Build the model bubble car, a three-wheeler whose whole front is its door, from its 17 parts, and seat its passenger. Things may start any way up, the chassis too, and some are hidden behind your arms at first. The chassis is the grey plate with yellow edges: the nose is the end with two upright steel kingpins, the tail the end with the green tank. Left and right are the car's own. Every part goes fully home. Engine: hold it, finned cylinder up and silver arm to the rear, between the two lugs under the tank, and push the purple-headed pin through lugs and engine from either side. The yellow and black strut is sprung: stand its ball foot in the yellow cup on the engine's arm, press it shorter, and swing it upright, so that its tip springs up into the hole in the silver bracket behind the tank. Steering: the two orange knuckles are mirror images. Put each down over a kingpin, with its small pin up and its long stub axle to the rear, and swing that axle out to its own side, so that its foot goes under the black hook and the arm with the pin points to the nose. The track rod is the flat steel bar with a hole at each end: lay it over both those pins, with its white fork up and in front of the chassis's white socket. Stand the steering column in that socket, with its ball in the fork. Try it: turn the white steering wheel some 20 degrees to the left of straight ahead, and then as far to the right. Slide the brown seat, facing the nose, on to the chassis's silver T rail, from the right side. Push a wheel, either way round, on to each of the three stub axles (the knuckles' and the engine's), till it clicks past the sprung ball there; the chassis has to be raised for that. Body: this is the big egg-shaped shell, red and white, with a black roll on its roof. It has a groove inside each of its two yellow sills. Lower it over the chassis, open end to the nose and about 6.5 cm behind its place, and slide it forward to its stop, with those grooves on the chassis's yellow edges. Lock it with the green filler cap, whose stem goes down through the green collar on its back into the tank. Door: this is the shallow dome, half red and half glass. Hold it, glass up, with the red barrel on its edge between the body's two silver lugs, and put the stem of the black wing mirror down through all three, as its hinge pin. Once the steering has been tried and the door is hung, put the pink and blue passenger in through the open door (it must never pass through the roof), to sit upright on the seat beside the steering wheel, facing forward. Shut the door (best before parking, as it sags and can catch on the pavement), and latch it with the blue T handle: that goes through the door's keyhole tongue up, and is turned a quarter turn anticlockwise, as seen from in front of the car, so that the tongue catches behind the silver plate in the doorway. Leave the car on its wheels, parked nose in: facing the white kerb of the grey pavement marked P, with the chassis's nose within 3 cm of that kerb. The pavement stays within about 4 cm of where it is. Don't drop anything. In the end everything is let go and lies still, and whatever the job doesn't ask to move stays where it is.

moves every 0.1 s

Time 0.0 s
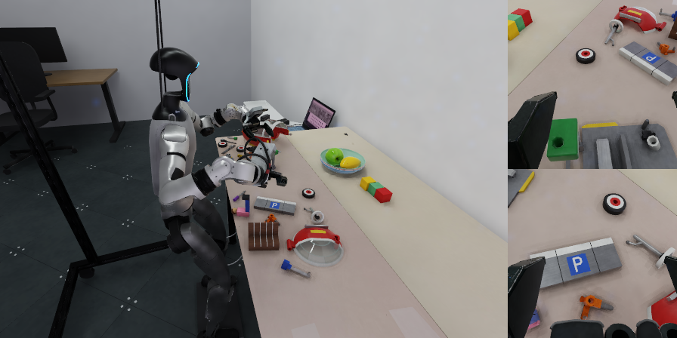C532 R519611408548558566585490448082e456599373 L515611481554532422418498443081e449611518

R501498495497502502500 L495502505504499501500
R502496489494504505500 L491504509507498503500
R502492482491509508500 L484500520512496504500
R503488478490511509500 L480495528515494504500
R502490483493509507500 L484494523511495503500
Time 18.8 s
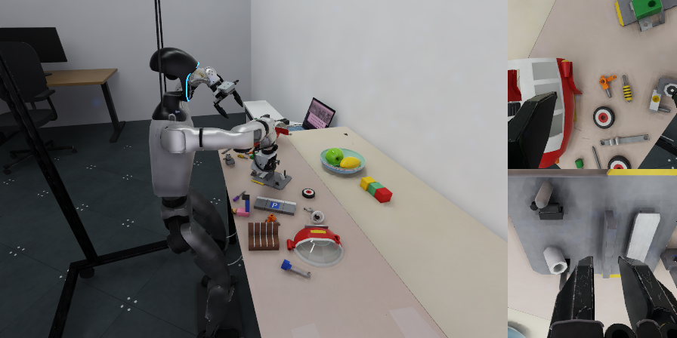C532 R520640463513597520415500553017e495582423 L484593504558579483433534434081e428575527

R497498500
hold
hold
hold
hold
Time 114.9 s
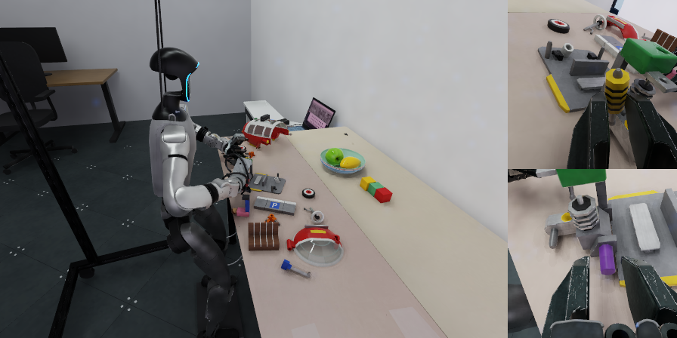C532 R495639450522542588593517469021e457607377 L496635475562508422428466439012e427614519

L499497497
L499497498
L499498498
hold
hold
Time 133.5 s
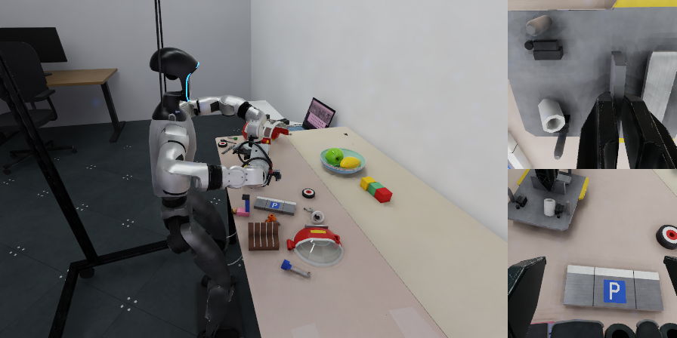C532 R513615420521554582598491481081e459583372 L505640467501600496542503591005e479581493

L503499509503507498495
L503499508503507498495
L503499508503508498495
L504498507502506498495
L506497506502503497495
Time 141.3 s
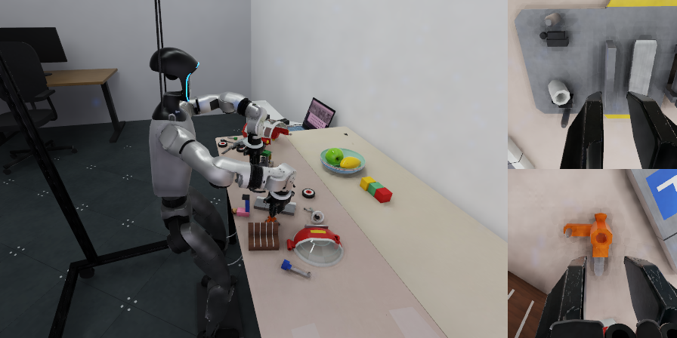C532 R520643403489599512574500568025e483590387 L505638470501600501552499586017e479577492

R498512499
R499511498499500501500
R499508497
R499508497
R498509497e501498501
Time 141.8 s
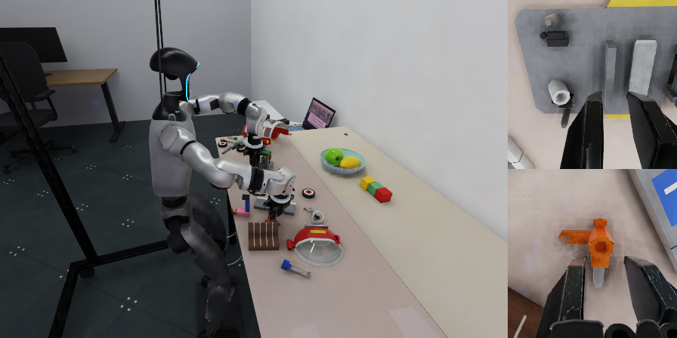C532 R520646403489599512574500567025e484591388 L505638470501600501552499586017e479577492

R497511498e502499502
R497507498
R498504498499501501474
R499501498500501500474
R500500499500500500487
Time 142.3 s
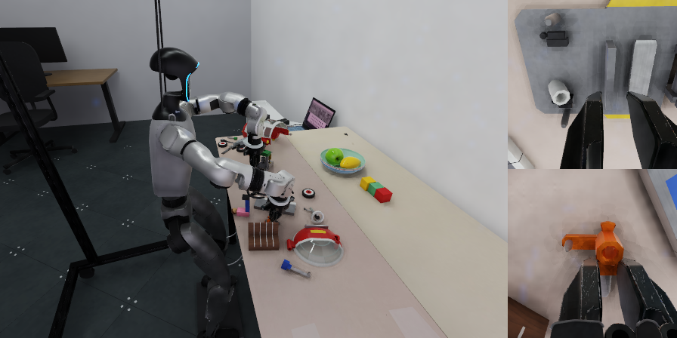C532 R520648403489599511574501568011e484591389 L505638470501600501552499586017e479577492

R500500499500500500489
R499501499499500501489
R499501499500500500489
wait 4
R500489499 L499498497496500498500
R500478499 L498496495492500496500
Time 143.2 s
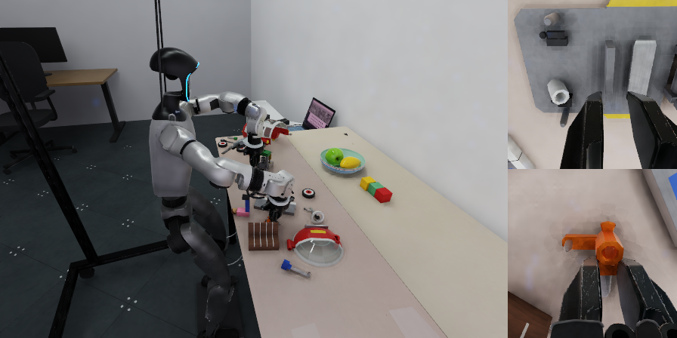C532 R519647402489599511574501568011e484590388 L505638470501600499551500586017e478577495

R503475505496494499490 L495491490486499494500
R507479511492489497490 L493486486481498493500
R510483514489485495490 L491481487480495492500
R511484512487484494490 L491478488480494491500
R513482514487484492490 L488473491481491492540
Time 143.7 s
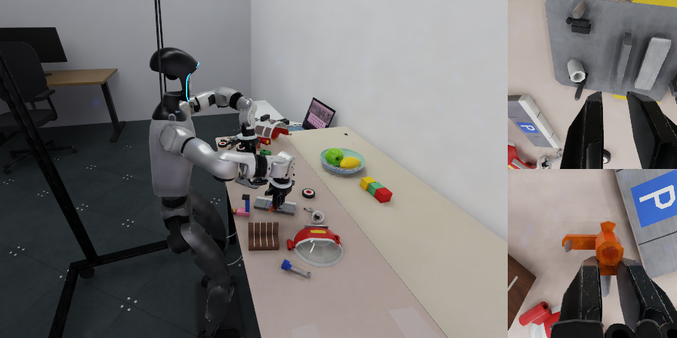C532 R523638407494600498560506580011e486585390 L502632470514596475543517589024e470576510

R514481516488485491490 L486470495482490493540
R514481518490486491490e508484513 L480468500484490495540
R513482519491487491490e508483514 L474469503487490497530
R510486515493490493490 L475473504490491498518
R508489516494491494490 L472474501492496500506
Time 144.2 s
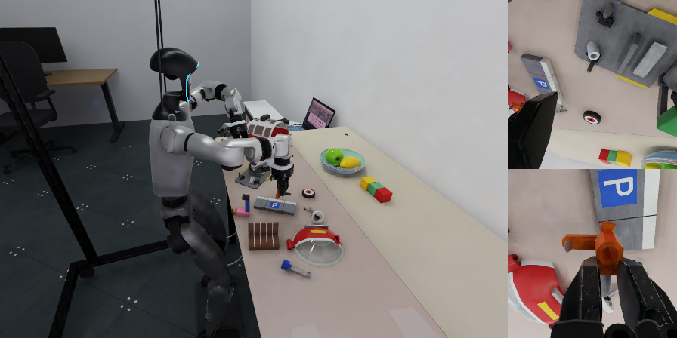C532 R527630414507599485543511590011e489580395 L494619474526588461527532591080e455573522

R510486517495490493490 L470474502493500501500
R511483520495489492490 L467473505494501502500
R508487513496493494490 L475483501496502503500
R507487515497492494490e502486509 L475482500496505502500
R507485519497491493490e502484511 L472478501496508501500
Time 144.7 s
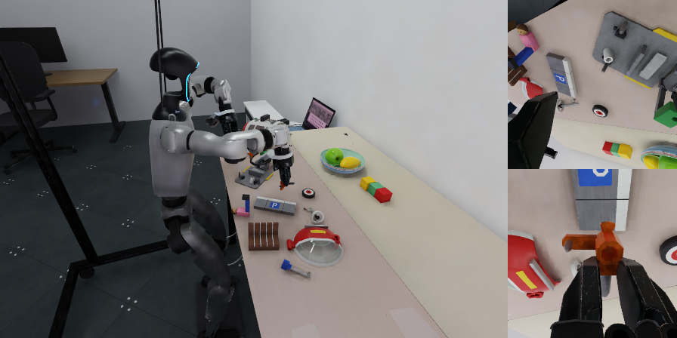C532 R531624421519596480531513594011e491577399 L483609476525586455526539588080e444569525

R507484523497489492490 L467472503496510500500
R504492516498493495490 L475481500497509501500
R506486521499491493490 L486492499498505501500
R508480529498487490490 L496499499
R506482524499489492490 L498500498
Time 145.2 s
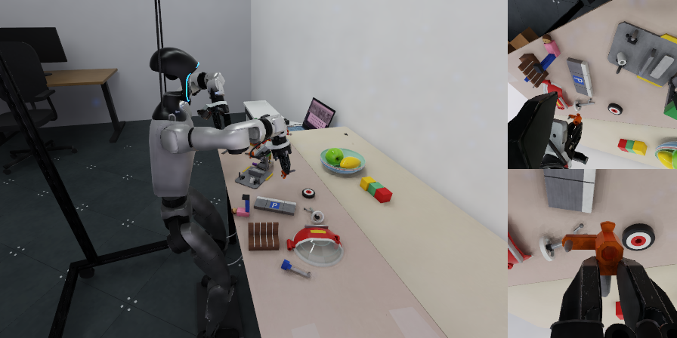C532 R533619431530594482517514598011e492573404 L476603477523584450533541585080e437568526

R504483527499487492490e500486513 L498501498
R503480531499484491490e500484516 L499501499
R501480537498480491490
R498484536498480492490
R497485536498479493490
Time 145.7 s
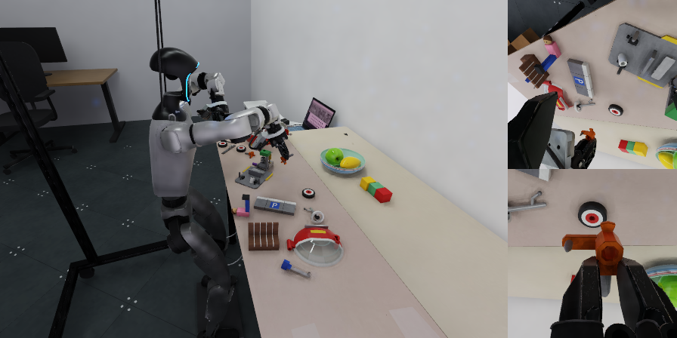C532 R532613444543590490493515599011e493568410 L476603477522584450533542585080e437568526

R495485537499479493490
R492488535499478495490
R491490532499479496490
R487497529499478499490
R486501526498479501490
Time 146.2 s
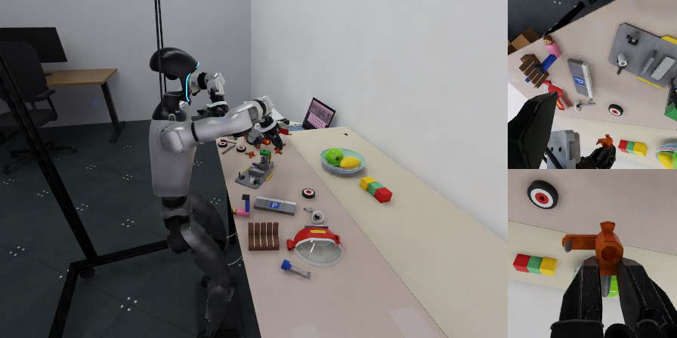C532 R527612458546589503462517591011e493567417 L476603477522584450533542585080e437568526

R485506521497480504490
R483510518497481506490
R482516511496483510490
R481522506495485512490
R480527499494489515490
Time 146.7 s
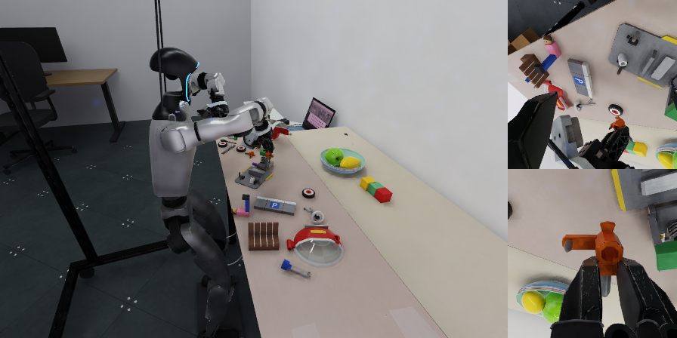C532 R518620463529595508437513577011e493570422 L476603477522584450533542585080e437568526

R481528494494493516490
R483528490494497517490
R487525489494499514490
R491520490495501511490
R496511494497501506490
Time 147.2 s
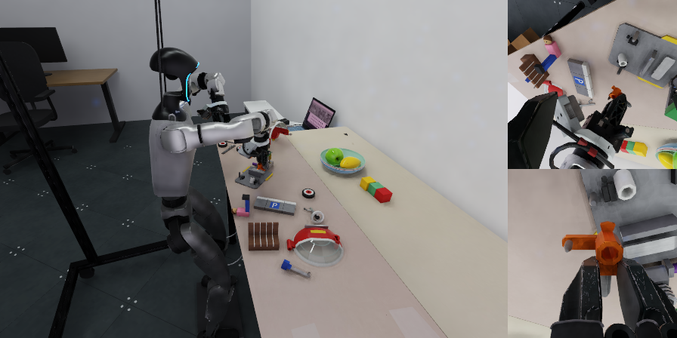C532 R511631459506600501433503574011e494576425 L476603477522584450533542585080e437568526

R498509494498502505490
R498509495498502504490
R498510495497502504490
R499508496497502503490
R500507496498502502490
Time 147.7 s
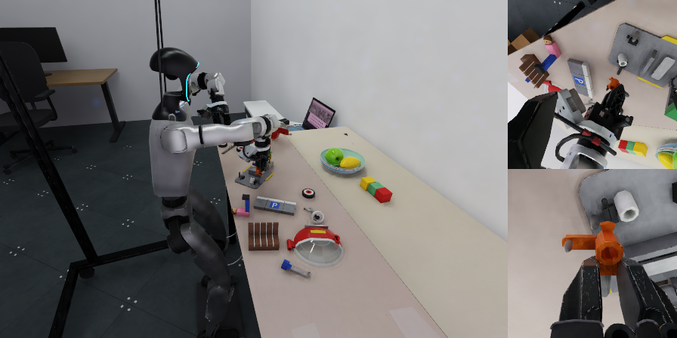C532 R510635457499600498435501576011e495579426 L476603477522584450533542585080e437568526

R500506496498502502490
R499506496498502502490
R500506496498502502490
R499504498
hold
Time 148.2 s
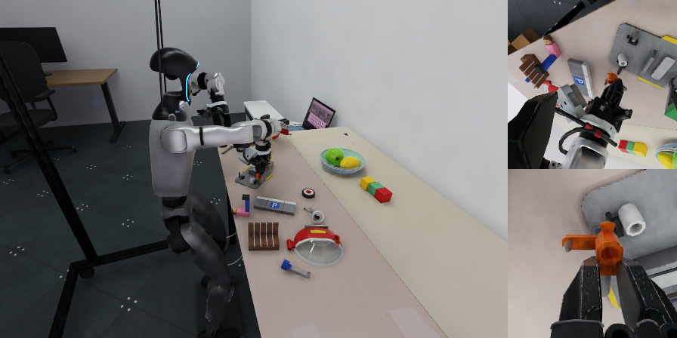C532 R509638455495600496438500578011e495581426 L476603477522584450533542585080e437568526

Re499495504
Re499494504
R503499500
R503500501
R502499501
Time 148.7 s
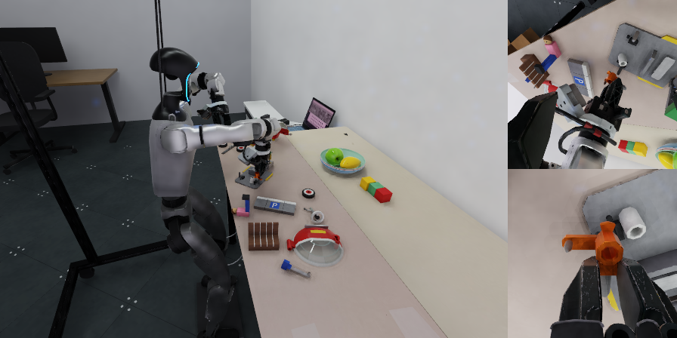C532 R509638455494600495437500578011e494580427 L476603477522584450533542585080e437568526

R501499502
hold
hold
hold
hold
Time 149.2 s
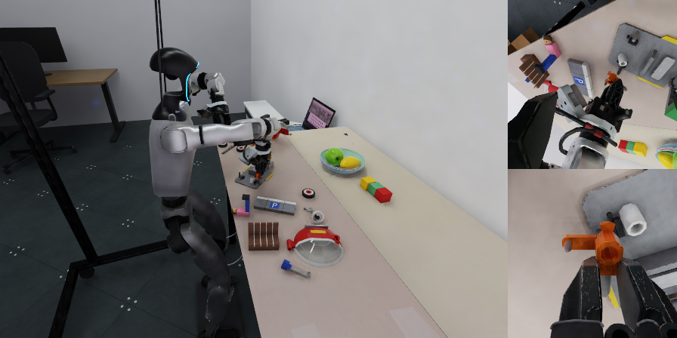C532 R509638455495600496437500578011e494580427 L476603477522584450533542585080e437568526

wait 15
R502503500
R504505501
R505504499
R504505497500501500490
R504506498
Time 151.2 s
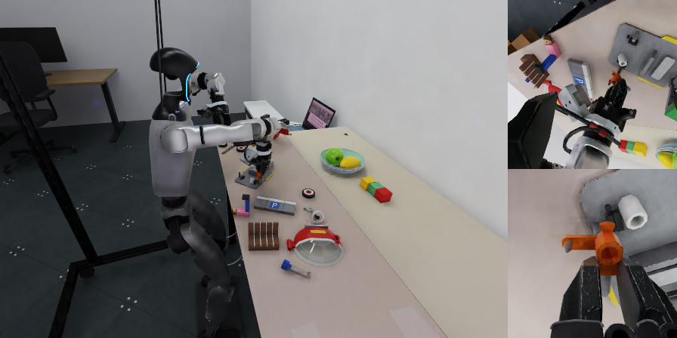C532 R510640456496600497438499578011e494581429 L476603477522584450533542585080e437568526

R503505498
R502503497
R500501496
R500501496
R499501496
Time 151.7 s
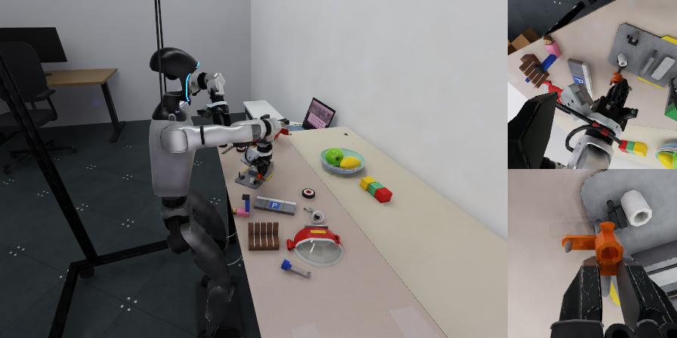C532 R511640456496600498438499578011e494582429 L476603477522584450533542585080e437568526

R500501497
R499501498
R500501498
hold
hold
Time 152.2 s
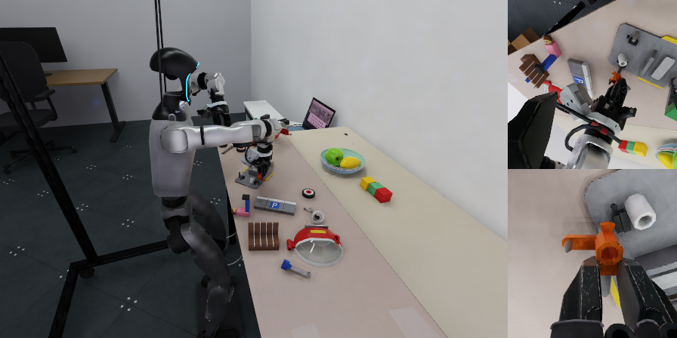C532 R511640456496600497438500578011e494582429 L476603477522584450533542585080e437568526

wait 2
R500500500500501500490
R499501500
R499503500
R499504501
R500505502
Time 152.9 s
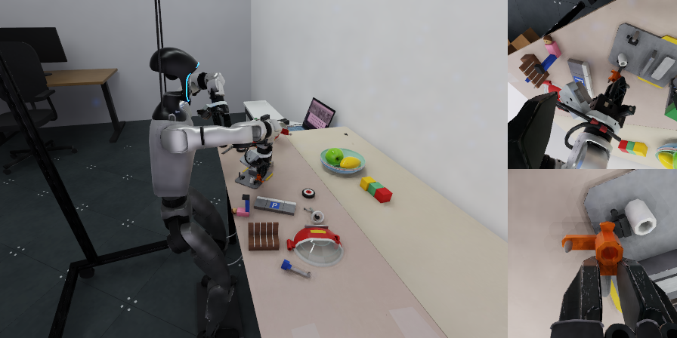C532 R510641455495600497438499579011e494582429 L476603477522584450533542585080e437568526

R502505501
R501505501e499499505
R501505501e499498505
R501506500
R501508501
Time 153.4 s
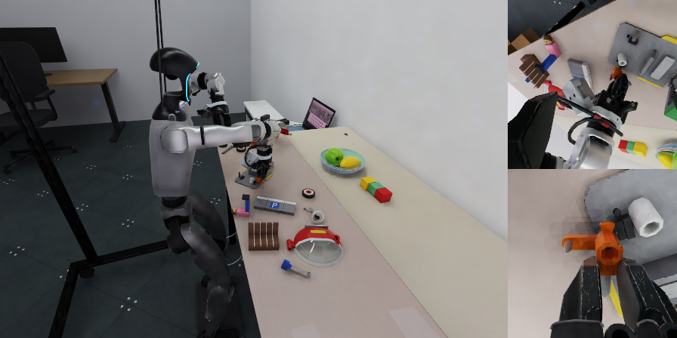C532 R510644455495600497438499579011e494583429 L476603477522584450533542585080e437568526

R502508501
R502509500
R503508500
R503508500
R503506500
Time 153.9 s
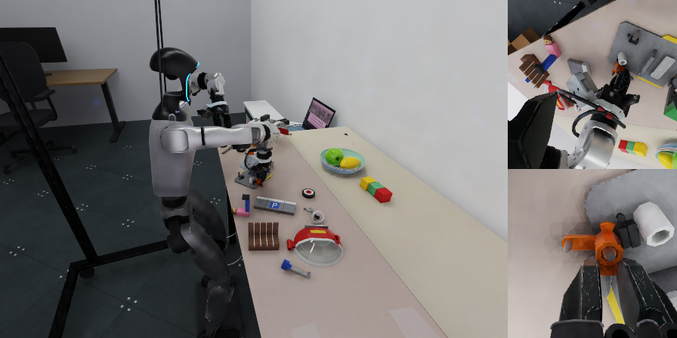C532 R510647455494600497438499579011e494584430 L476603477522584450533542585080e437568526

R503503500
R503501500
R502501500
R502501500
R502501501e499498504
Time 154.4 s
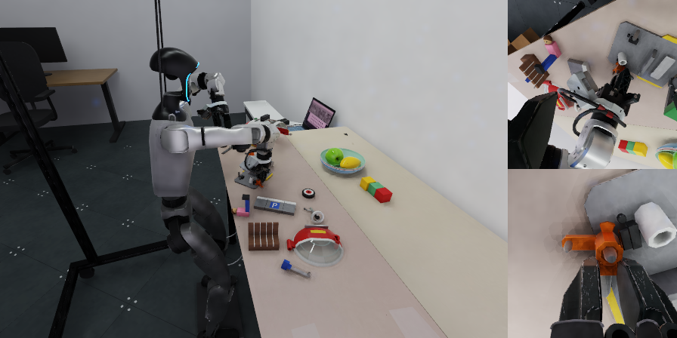C532 R510647455494600497438499578011e494585430 L476603477522584450533542585080e437568526

R502501501e499498504
R502501500
hold
hold
hold
R501500499500508499490
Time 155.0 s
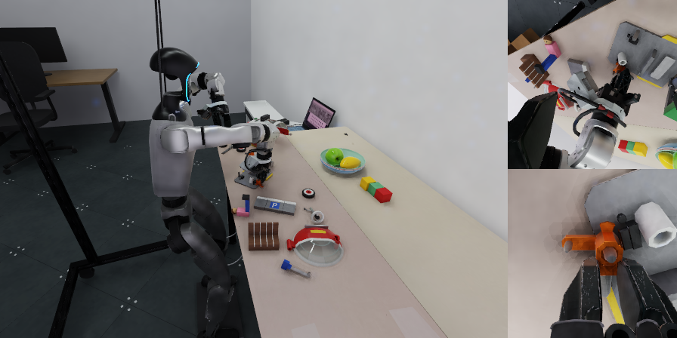C532 R510647455495600497439499579011e494584430 L476603477522584450533542585080e437568526

R501501497499516499490
R500501497500522500490
R499501497500523501490
R498501497500523501490
R498501497500523501490
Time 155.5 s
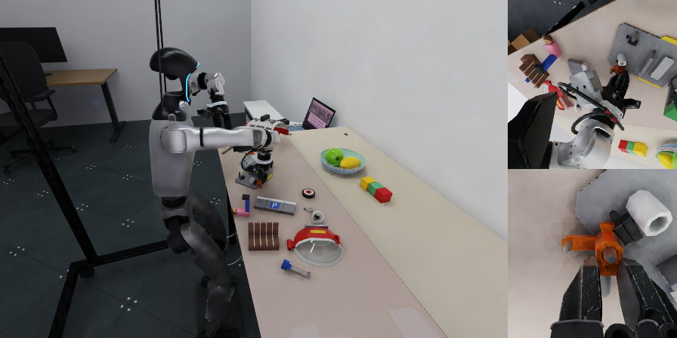C532 R511647454496600498466500594012e495584424 L476603477522584450533542585080e437568526

R498501498500523501490
R498501498500523501490
R498501498500523501490
R498501498501523501490
R497501498501523501490
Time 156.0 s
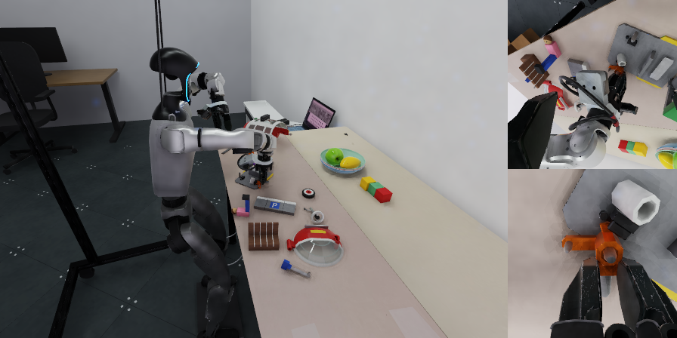C532 R511647453495600500500500600012e495583418 L476603477522584450533542585080e437568526

R497501498500523501490
R497501498500523501490
R497501498501523501490e499504489
R497501498501523501490e499505488
R497501499501523501490
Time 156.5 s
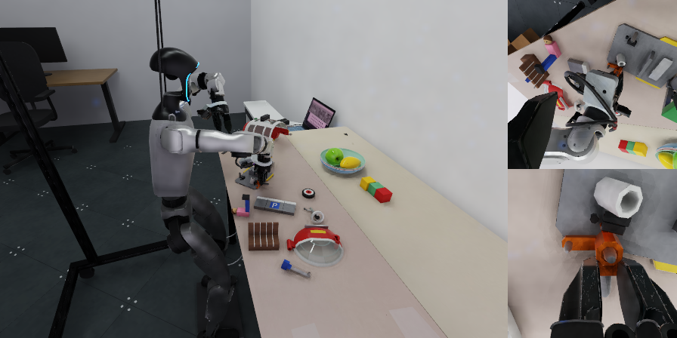C532 R511647452496600501535500594012e495583414 L476603477522584450533542585080e437568526

R497501499500523500490
R497501499501523500490
R497501500501515500490
R498501501501507501490
R498501501
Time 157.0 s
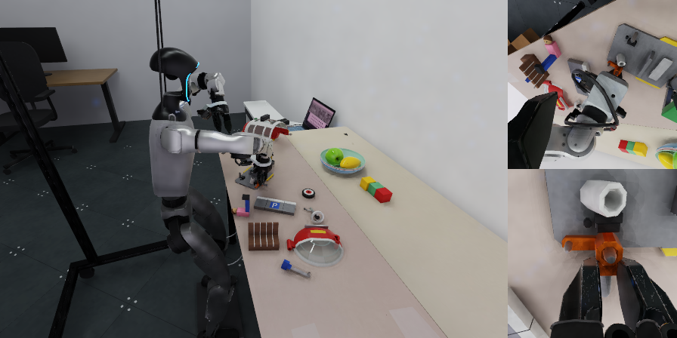C532 R511647451497600502555500583012e495583412 L476603477522584450533542585080e437568526

R498501501
R498501501
R498501501
R498501501
R498501501
R498501501
R498501501
hold
R499501501500500500514
R499501501500500500508
R499500501500499500505
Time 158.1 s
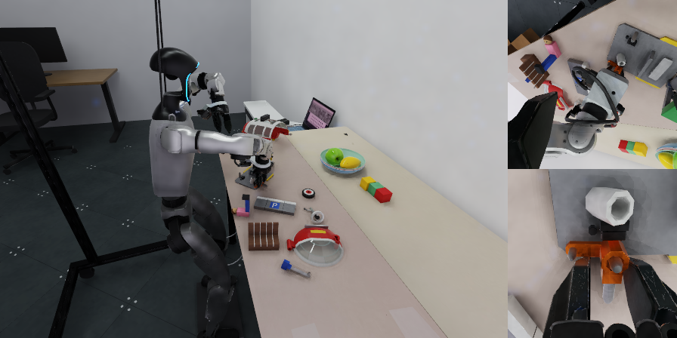C532 R510648451495600502556501583020e495584412 L476603477522584450533542585080e437568526

R503496501
R503496501
R503497501
R503491500
R502485500
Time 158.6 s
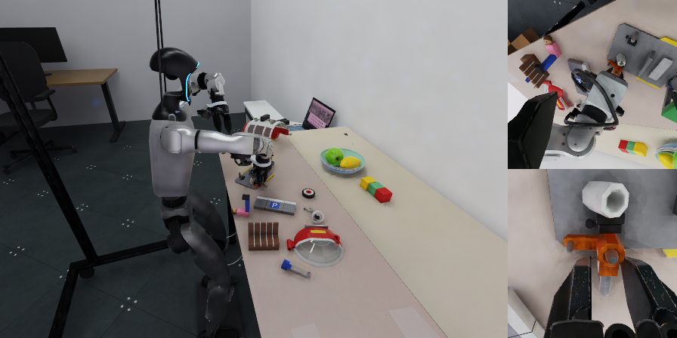C532 R511647451496600502556501583019e495583412 L476603477522584450533542585080e437568526

R501480500
R499480501
R499487501
R498494502
R499498501
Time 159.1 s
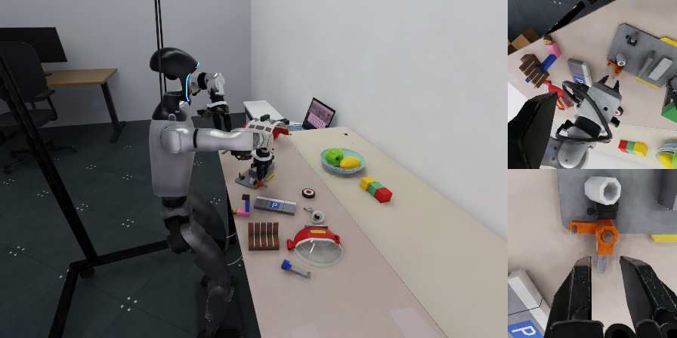C532 R511641451496600502555501583019e495579410 L476603477522584450533542585080e437568526

hold
hold
R501499501
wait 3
L503503499498497502460
L506507498496494504460
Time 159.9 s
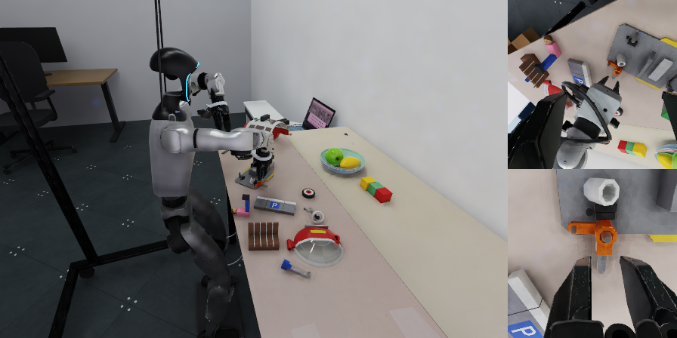C532 R511641451496600502555500583019e495579410 L476604477522583449531544585057e437569526

L513512497493488507460
L517516497491485508478
L521517499490482507490
L523517501490481506500
L524516503491480505500
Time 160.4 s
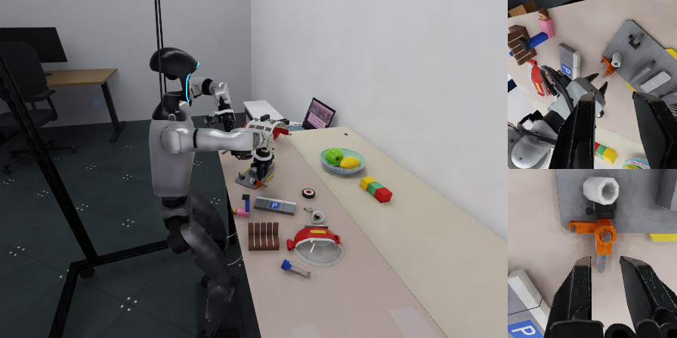C532 R511641451496600502555500583019e495579410 L483611476524579443505557582026e440571527

L524516504492480505500
L524515507493480504500
L524514509493480504500
L524514512493479503500
L523513513493479503500
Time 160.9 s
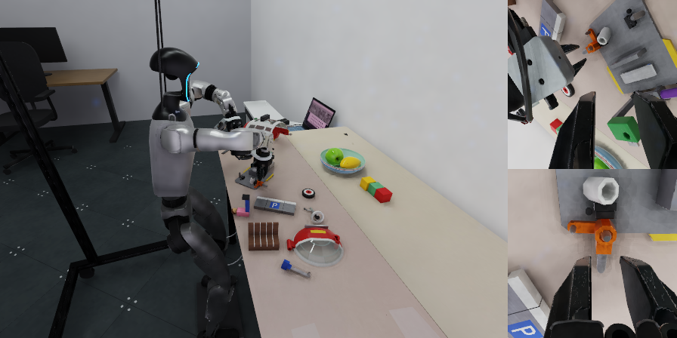C532 R511641451496600502555500583019e495579410 L492619479535575444477565572026e441574527

L522512515493479503500
L521511515493479503500
L520511517494479503500
L518510517494479503500
L517509519493479503500
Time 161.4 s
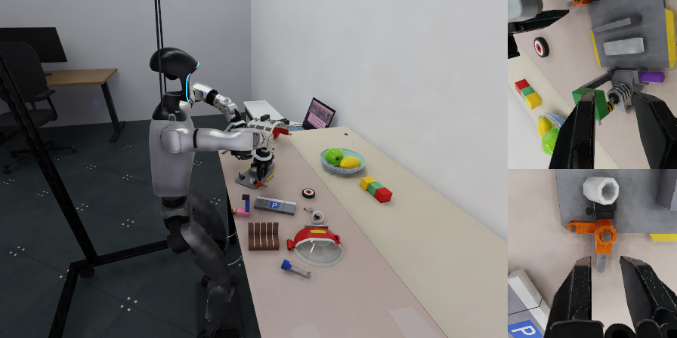C532 R511641451496600502555500583019e495579410 L500625486547573450452569554026e442576527

L515508519493479503500
L514507519493479503500
L513506519493479502500
L511505519492479503500
L509504519491480503500
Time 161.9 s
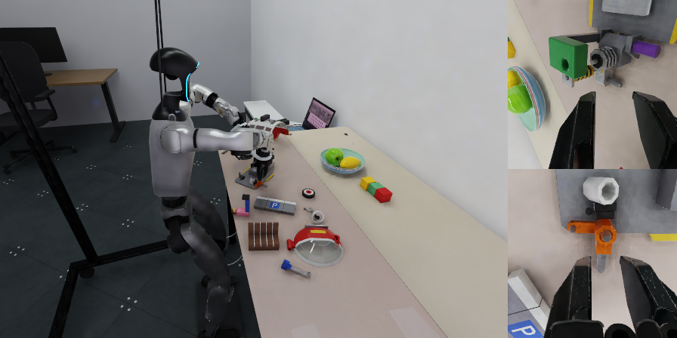C532 R511641451496600502555500583019e495579410 L505629494558571459434570528026e441578528

L507503519490480503500
L506502519490480503500
L505501518489481503500
L503501517488482503500
L502500515487482504500
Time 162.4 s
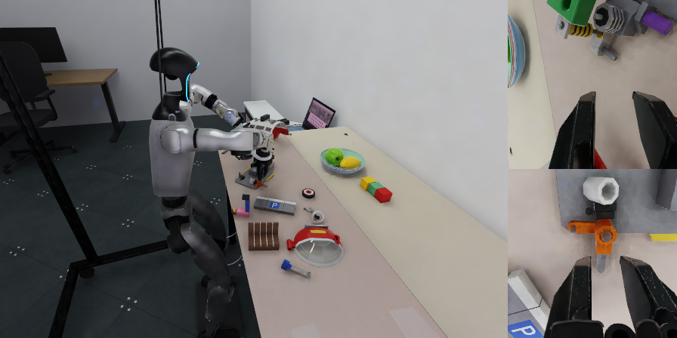C532 R511641451496600502555500583019e495579410 L507631502564569466426567497026e440578528

L500500513487483504500
L499499511486483504500
L498500512486484503500
L497499510485484503500
L496500508484485503500
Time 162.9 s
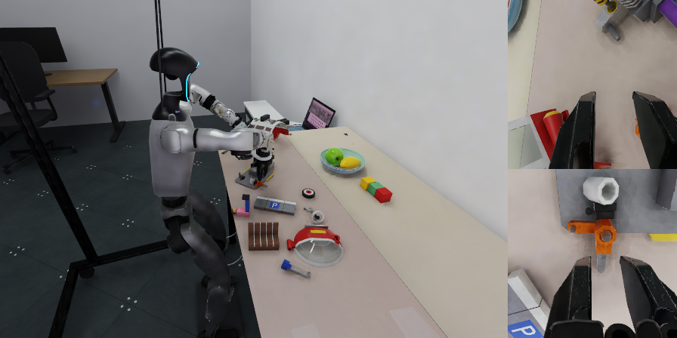C532 R511641451496600502555500583019e495579410 L505633507567567468426557464026e437578528

L495499506483486504500
L495500506483486504500
L494500507483486504500
L493501507483486503500
L493502507483486503500
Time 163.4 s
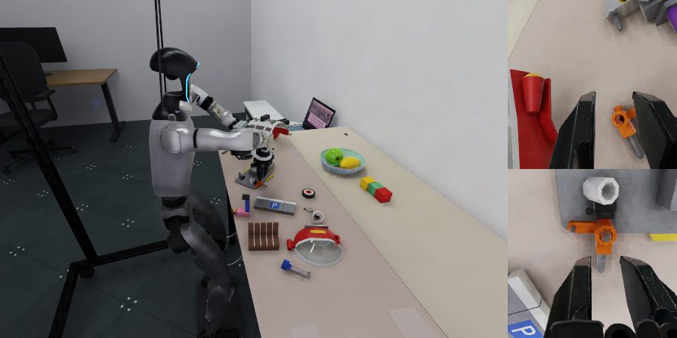C532 R511641451496600502555500583019e495579410 L502635510569564467433539437026e435578528

L492502508483486503500
L491503509483486504500
L489504510483486504500
L489505510485487504500
L490505510487488503500
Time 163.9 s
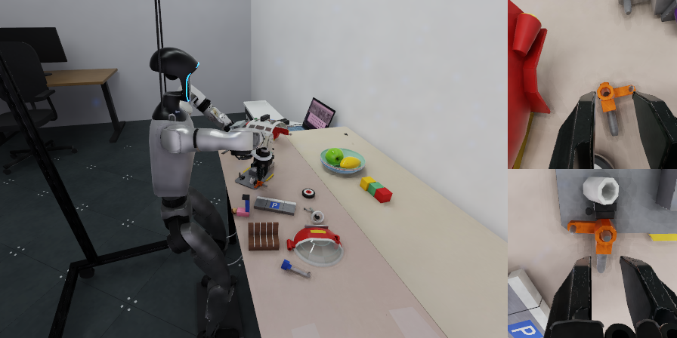C532 R511641451496600502555500583019e495579410 L497638514571562467447517417026e433579528

L491503509490490502500
L492503507492492502500
L494502506494494501500
L494502505494494501500
L494502506495494501500
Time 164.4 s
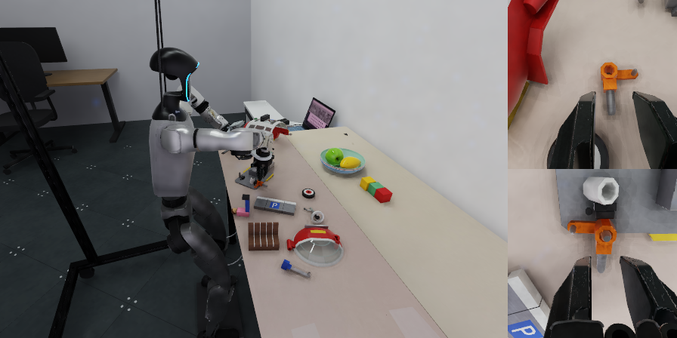C532 R511641451496600502555500583019e495579410 L494640516573560469457505410026e432579528

L494502505495495502500
L495501505495496501500
L496500504497497501500
L498499502
L499499501
